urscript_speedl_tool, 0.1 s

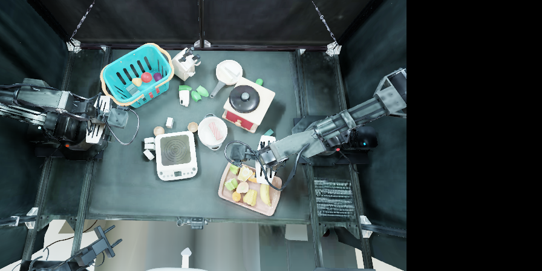R 195 778 114, 2 100 1, -18 2 -98, 57. L -300 724 228, 28 96 -4, 13 0 99, 63. Camera 876, -1 96 27, 100 1 0

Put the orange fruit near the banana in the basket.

speedl(in_tool([0.005, -0.003, 0.002, 0.00, -0.03, 0.01]), a=5) # right
rq_move(29) # right
speedl(in_tool([0.009, -0.025, 0.003, 0.02, 0.06, 0.03]), a=5) # left
rq_move(0) # left
